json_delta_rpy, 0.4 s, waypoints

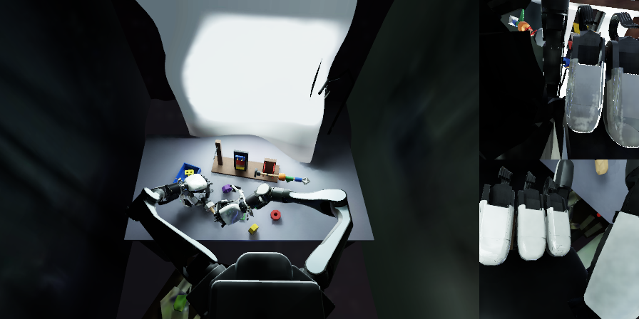R 302 150 79, 11 21 -97, 69 -72 -8, 57, tips 41 117 75, 45 35 81, 22 79 11, 36 77 -2, 48 77 -19. L 362 249 25, -40 -49 -77, 75 -66 3, 25, tips 21 -98 80, 21 -46 81, 16 -73 18, 32 -72 8, 49 -71 -4. Camera -127 50 1248, 51 3 -86, 6 -100 0

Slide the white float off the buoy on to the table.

{"right": {"position": {"x": 11.2, "y": 41.7, "z": -8.2}, "rotation": {"roll": -1.1, "pitch": -1.5, "yaw": -1.1}, "grip": 0.67, "thumb": {"thumb_x": 0.1, "thumb_y": -0.4, "thumb_z": 0.0}, "index": {"index_x": 0.0, "index_y": 0.1, "index_z": 0.0}}, "left": {"position": {"x": -0.2, "y": -0.2, "z": 0.2}, "grip": 0.11, "thumb": {"thumb_x": -0.2, "thumb_y": 0.1, "thumb_z": 0.0}}}
